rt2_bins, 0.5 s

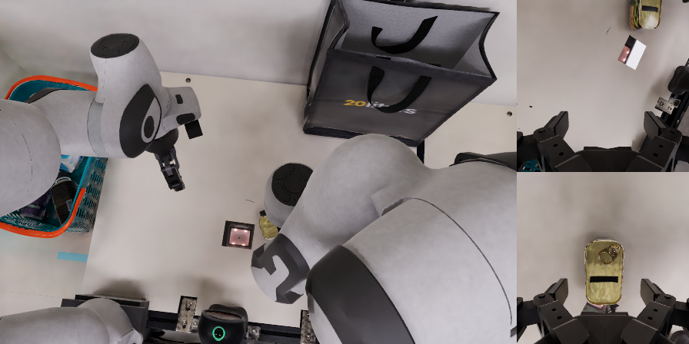R 278 -72 246, 0 0 -100, -90 -43 0, 82. L 340 160 341, -29 -14 -95, -86 -40 32, 85. Camera 122 -35 1221, 25 3 -97, 11 -99 0

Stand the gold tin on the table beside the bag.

0 127 129 94 128 128 129 21 128 128 128 128 128 128 0
